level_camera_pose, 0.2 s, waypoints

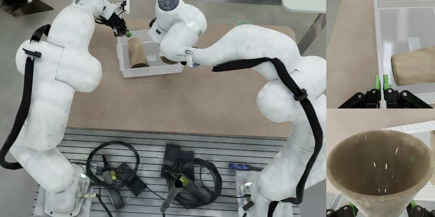R 55 987 786, 8 95 30, -100 7 2, 75. L -140 1060 881, 58 82 -1, 9 -7 -99, 8. Camera 1123, 2 90 43, 100 -2 0
R514747446508595530400507502075 L465765470558582499509493401008

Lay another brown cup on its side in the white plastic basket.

R509749452516592535402518498035 L465765470558582499509493401000
